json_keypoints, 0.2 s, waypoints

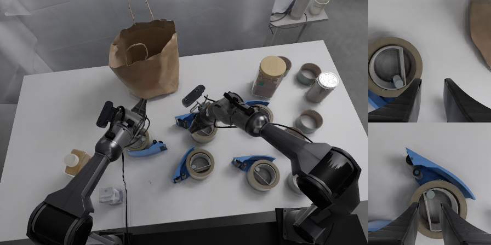R 363 -40 137, 34 26 -90, 59 -81 -1, 22. L 372 178 153, 44 11 -89, 79 -52 33, 21. Camera 15 14 871, 42 1 -91, -11 -99 -6
{"right": {"points": [321.9, -71.0, 245.2, 350.7, -23.2, 136.9, 375.3, -57.1, 136.6]}, "left": {"points": [318.5, 165.3, 260.0, 387.7, 167.7, 159.9, 355.6, 189.0, 146.5]}}

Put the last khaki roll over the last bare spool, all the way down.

{"right": {"points": [325.9, -75.5, 253.0, 357.3, -28.8, 145.1, 380.6, -62.4, 145.1]}, "left": {"points": [319.0, 165.3, 259.7, 387.6, 167.8, 159.2, 356.0, 188.9, 146.2]}}
